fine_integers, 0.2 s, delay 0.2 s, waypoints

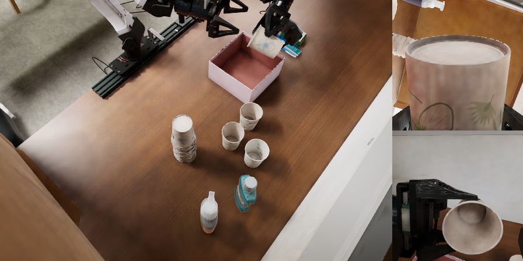R 330 -85 289, 94 35 -5, 35 -94 2, 92. L 407 -69 249, 25 -97 -2, 30 6 95, 66. Camera 665 -661 871, -30 35 -89, 76 65 0
33026,-8480,28874,-20844,-3976,-19881,9175,40709,-6893,24945,15234,4416,-484,6599

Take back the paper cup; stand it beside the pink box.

36109,-8984,26474,-21732,-2951,-20080,9226,40697,-6903,24975,14856,5637,-1764,6047
